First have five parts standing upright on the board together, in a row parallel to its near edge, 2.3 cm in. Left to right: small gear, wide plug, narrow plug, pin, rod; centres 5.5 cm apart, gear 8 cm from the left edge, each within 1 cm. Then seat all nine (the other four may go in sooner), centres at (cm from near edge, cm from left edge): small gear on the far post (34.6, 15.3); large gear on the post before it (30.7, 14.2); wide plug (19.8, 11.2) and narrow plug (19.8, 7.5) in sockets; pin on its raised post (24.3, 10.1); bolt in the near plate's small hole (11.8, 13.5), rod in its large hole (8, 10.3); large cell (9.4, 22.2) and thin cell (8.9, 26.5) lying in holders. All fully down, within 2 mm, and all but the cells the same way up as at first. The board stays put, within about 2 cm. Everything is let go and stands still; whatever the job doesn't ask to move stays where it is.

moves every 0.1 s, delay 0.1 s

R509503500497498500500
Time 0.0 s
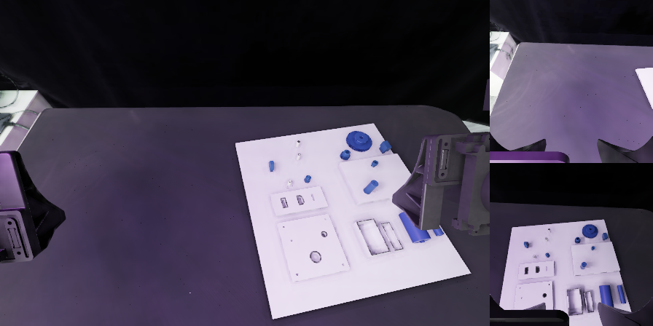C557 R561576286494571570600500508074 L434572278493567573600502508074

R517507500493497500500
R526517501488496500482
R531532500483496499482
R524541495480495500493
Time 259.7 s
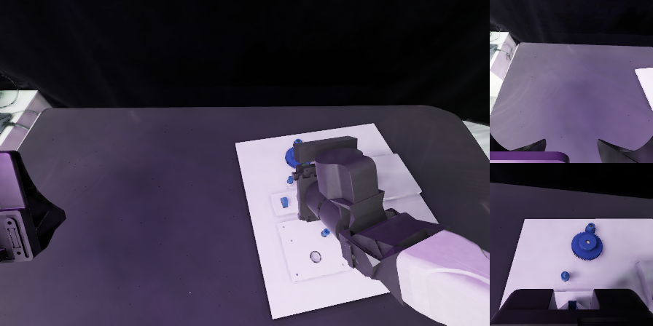C557 R530618306487566574598500518009 L434572278493567574600502508074

R501505499
R501505499
R501505499
R501505499
R501505499
R501505499
R501505499
R501505499
R500504499
R500505498
R500504498
R500505498
R500505499
R500500499
R500495500501500501492
R500495500501500501517
R499496500501500501517
R499496500501499501517
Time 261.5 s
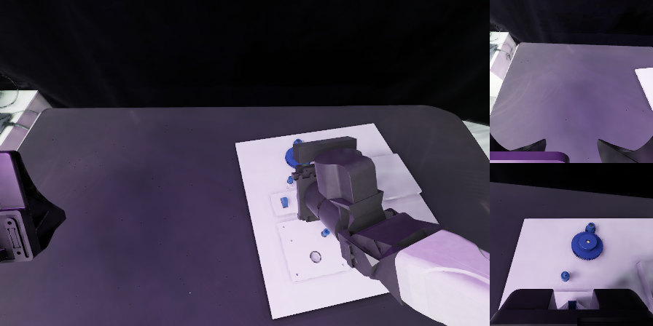C557 R530618307487565575598500518028 L434572278493567574600502508074

R500496499
R500497499
R499497498
R499480500501499501500
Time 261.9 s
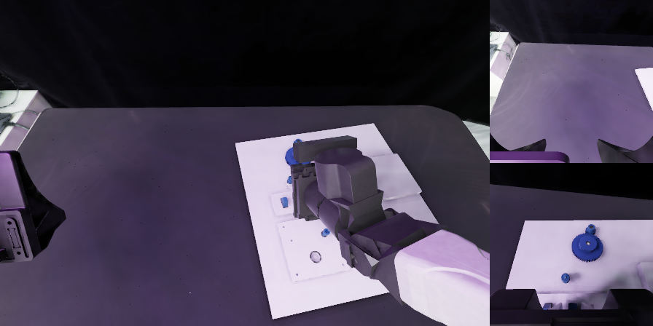C557 R530617307487565575598500518027 L434572278493567574600502508074

R498464502503499502500
R504457502503501502500
R509450502504502502500
R518456492503502501500
R528469480500501500500
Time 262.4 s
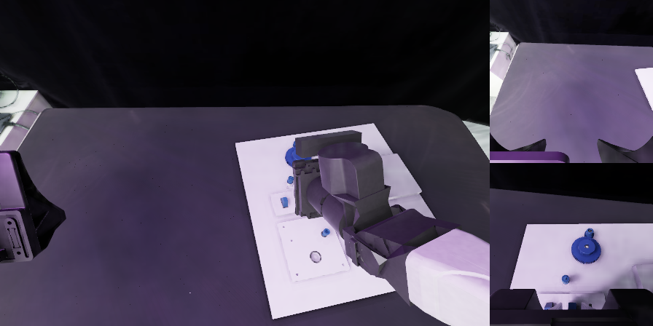C557 R531611307487563576599501517027 L434572278493567574600502508074

R528481475
R532491467496501499500
R534494463496502498500
R535492464497503499500
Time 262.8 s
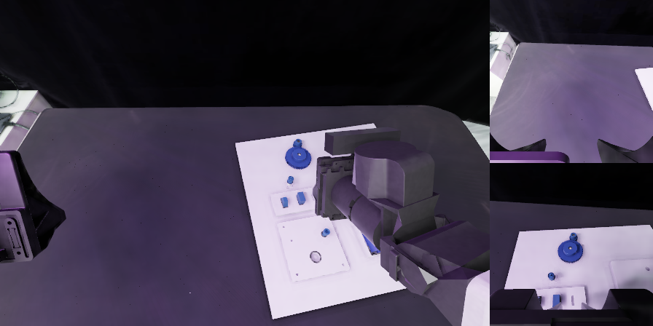C557 R540607301491563577599501511027 L434572278493567574600502508074

R537487466499503499508
R537486467500503499508
R535489467499503499505
R535492465498503499500
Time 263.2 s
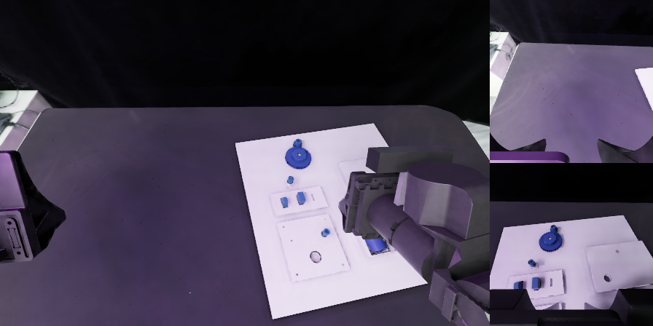C557 R553604294497561579600501503035 L434572278493567574600502508074

R535494464498502499500
R533495464497502499500
R533496464497502499500
R532496464497502499500
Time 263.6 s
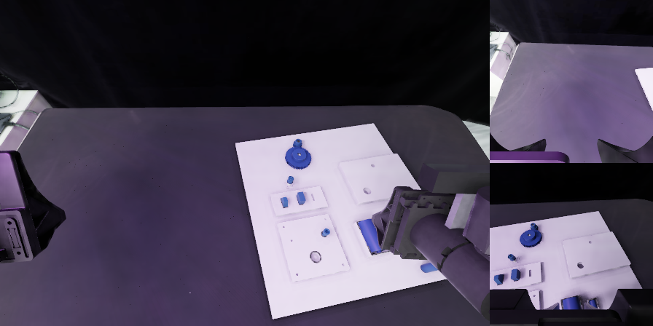C557 R564602287503559580600501495035 L434572278493567574600502508074

R531498464497501499500
R530500462497501499500
R528501463497500499500
R524502465497500499500
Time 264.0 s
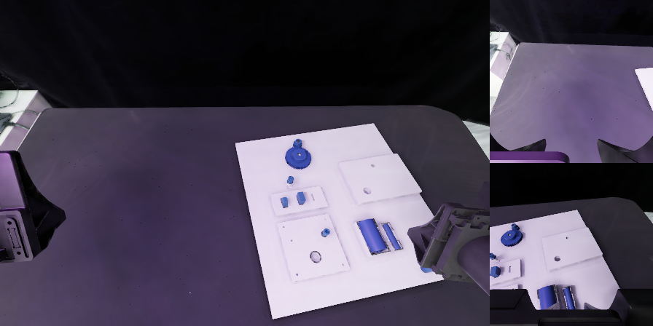C557 R577600279511558581599500487035 L434572278493567574600502508074

R519504469496499499500
R513506473496498500500
R509508476496497500500
R504507480497497500500
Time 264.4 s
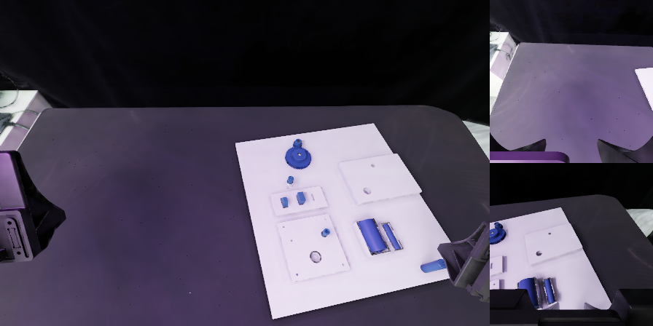C557 R585601273515558580598499482035 L434572278493567574600502508074

R499508486497496501500
R496509490497495501500
R496510492497496501500
R497511494497496501500
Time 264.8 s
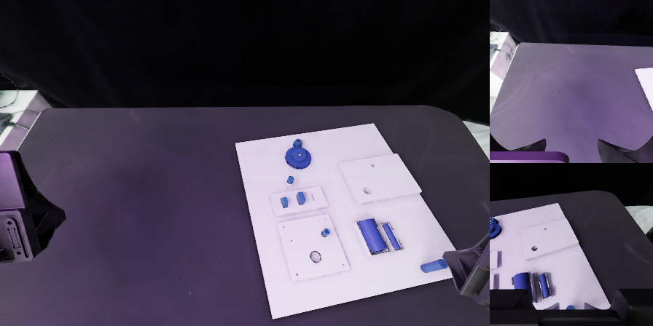C557 R586603271514560579598500483035 L434572278493567574600502508074

R498511496498497500500
R499508498500497500500
R499502499501497499500
R499498500502497499500
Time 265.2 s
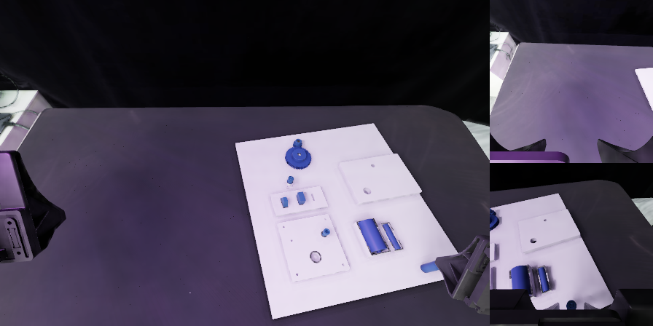C557 R586607270513563577599501483035 L434572278493567574600502508074

R499495500502498499500
R498496500502500499500
R498497499
R499497499
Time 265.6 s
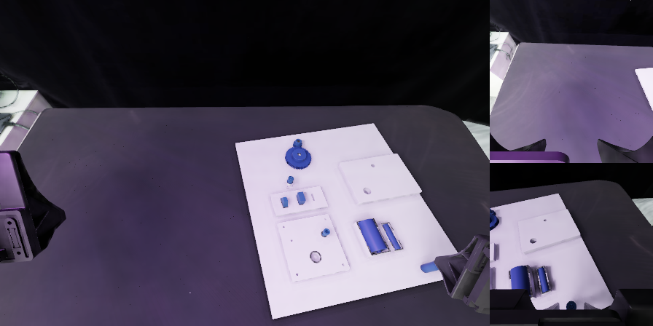C557 R586607271513562577599501483035 L434572278493567574600502508074

R499497498
R499497498
R499497498
R499497498
R499497498
R499497498
R499497498
R499497498
R499497498
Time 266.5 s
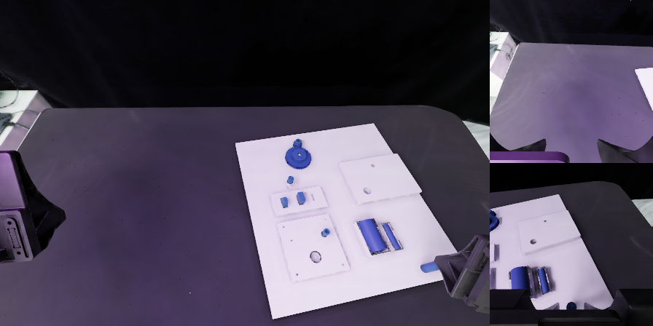C557 R586607271513562578599501483035 L434572278493567574600502508074

R499498498
R499500498
R499502498
R499502498
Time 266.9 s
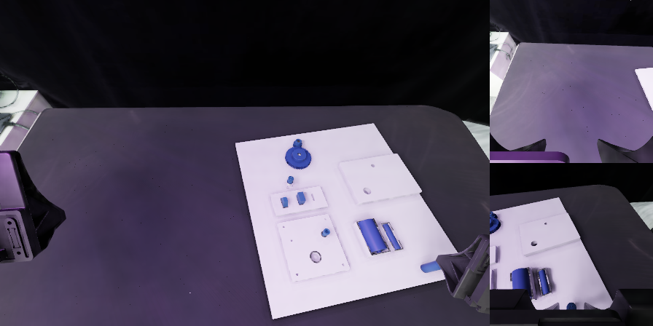C557 R586606271513561578599500483035 L434572278493567574600502508074

R499502498
R499502498
R499505498
R499508498
R499510499
R500509501
R501507504
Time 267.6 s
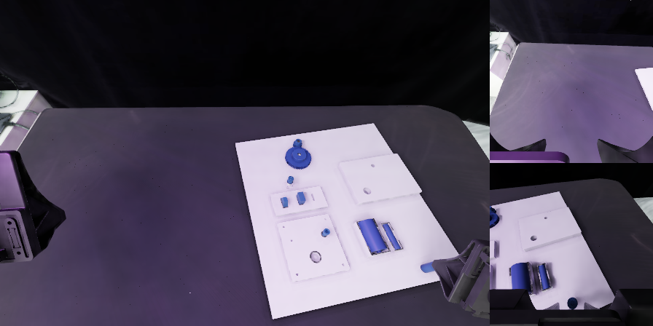C557 R585609269512562577599501484035 L434572278493567574600502508074

R502507505
R502508505
R501509505
R501506505
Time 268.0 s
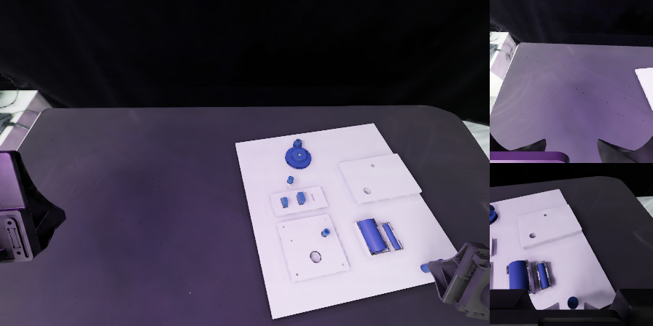C557 R585612270512562577599501484035 L434572278493567574600502508074

R502505505
R503505505
R503505504
R502507503
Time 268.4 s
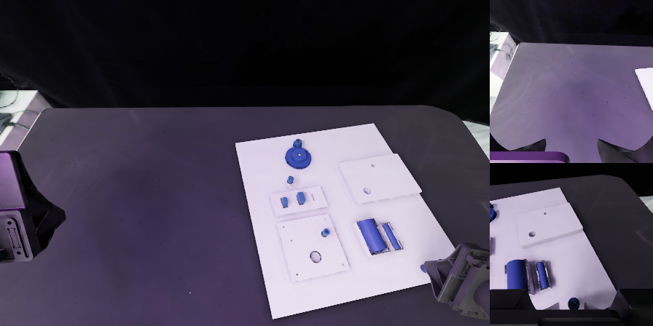C557 R585614270512562578599501484035 L434572278493567574600502508074

R502507503
R502505503
R502503503
R503500504
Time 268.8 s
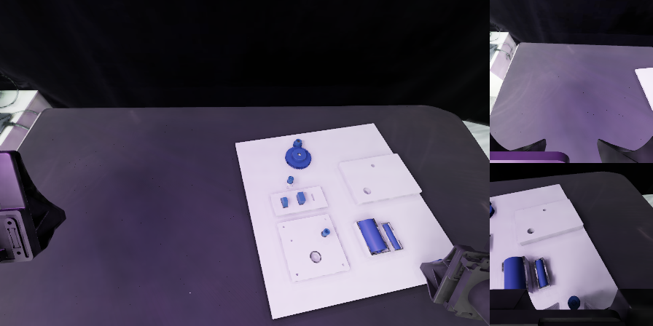C557 R585616270512562578599501484035 L434572278493567574600502508074

R502500504
R502500503
R502500502
R502500502
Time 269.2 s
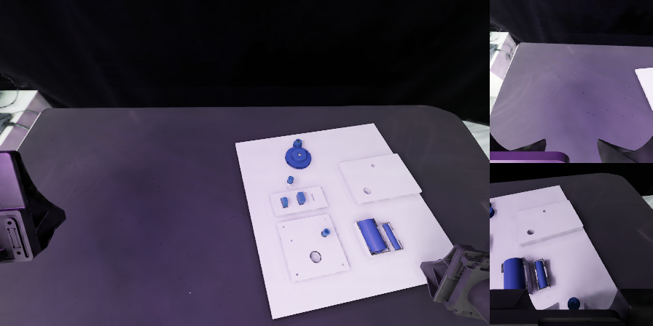C557 R585615270512561578599500484035 L434572278493567574600502508074

R502500502
R502500502
R502501502
R502501502
R502500502
R501499501
R501500501
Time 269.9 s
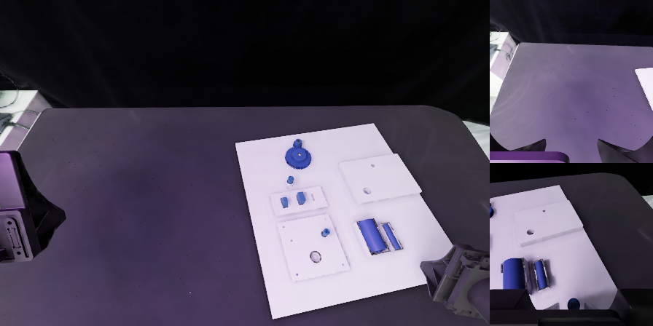C557 R585616271513561578599500484035 L434572278493567574600502508074

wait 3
R503494506501500500500
R505488510503500499500
R505487511503500499500
R504485512504500498500
R505484512504500498500
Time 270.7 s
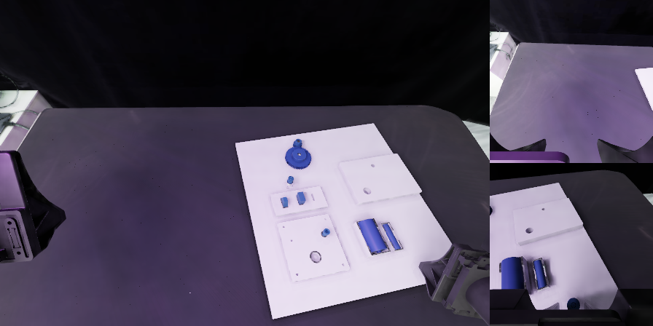C557 R585617271512563577599501484035 L434572278493567574600502508074

R505484512505500498500
R505484512505500498500
R505484512504500499500
R504487509503500499500
